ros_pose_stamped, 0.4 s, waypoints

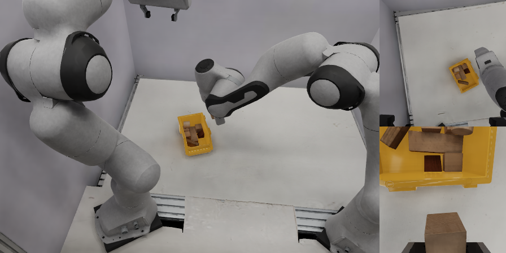R 430 112 143, 20 -20 -96, 94 33 13, 30. L 425 319 562, 0 -1 -100, -15 -99 1, 78. Camera -434 123 993, 67 8 -74, 11 -99 0
right_pose: {position: {x: 0.4301, y: 0.1119, z: 0.1433}, orientation: {x: 0.580, y: 0.802, z: -0.022, w: 0.138}}
right_gripper: {position: 0.0299}
left_pose: {position: {x: 0.4253, y: 0.3186, z: 0.5615}, orientation: {x: 0.997, y: -0.075, z: -0.001, w: 0.003}}
left_gripper: {position: 0.0776}

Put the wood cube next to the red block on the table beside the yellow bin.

right_pose: {position: {x: 0.4768, y: 0.0800, z: 0.1345}, orientation: {x: 0.575, y: 0.809, z: -0.030, w: 0.117}}
right_gripper: {position: 0.0204}
left_pose: {position: {x: 0.4251, y: 0.3187, z: 0.5616}, orientation: {x: 0.997, y: -0.075, z: -0.001, w: 0.003}}
